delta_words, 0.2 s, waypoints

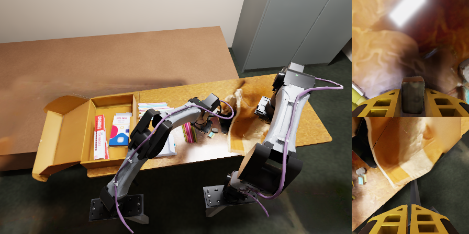R 319 616 371, 9 99 13, 83 0 -56, 0. L 110 841 465, 15 97 19, 79 0 -61, 19. Camera 854, -2 85 53, 100 2 0

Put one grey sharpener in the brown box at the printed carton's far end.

R right 0 tipaway 0 L up 26 tipaway 0 close 4
